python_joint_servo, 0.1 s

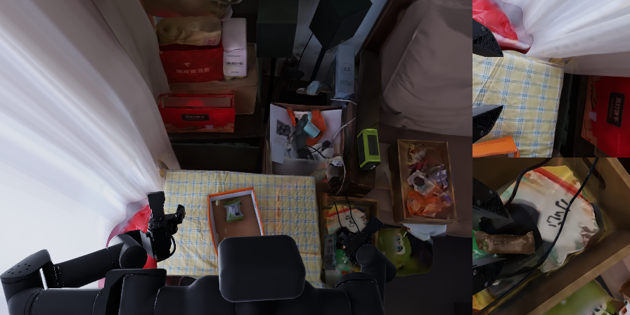R joints 16 -16 -17 -86 -59 48 -35, 244 -433 -96, 20 -17 -97, -67 -74 -1, 53. L joints 1 78 -51 -136 89 -1 57, 308 269 137, 56 4 -83, 16 -99 6, 64. Camera 36 45 1410, 35 0 -94, 4 -100 1
right.servo_j([0.284, -0.281, -0.294, -1.494, -1.038, 0.839, -0.613])
right.gripper.move(0.053)
left.servo_j([0.012, 1.359, -0.897, -2.373, 1.557, -0.026, 1.001])
left.gripper.move(0.064)

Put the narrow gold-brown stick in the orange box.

right.servo_j([0.264, -0.289, -0.282, -1.455, -1.033, 0.826, -0.602])
left.gripper.move(0.065)
